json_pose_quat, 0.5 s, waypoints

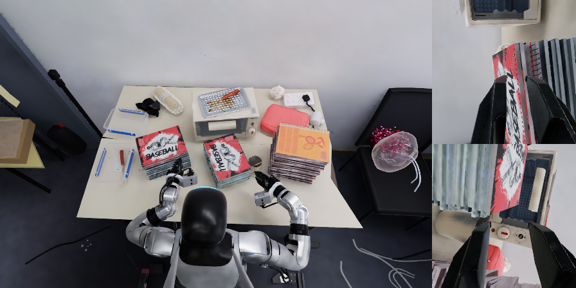R 277 -180 147, 69 63 -35, 26 24 94, 31. L 328 131 156, 95 -11 -31, -30 3 -95, 17. Camera -113 -44 1037, 51 3 -86, 4 -100 -2
{"right": {"position": [0.277, -0.180, 0.147], "rotation": [0.231, 0.332, 0.751, 0.522], "gripper": 0.031}, "left": {"position": [0.328, 0.131, 0.156], "rotation": [0.391, -0.538, 0.603, -0.440], "gripper": 0.017}}

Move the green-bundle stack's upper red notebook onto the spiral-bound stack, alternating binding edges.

{"done": true}
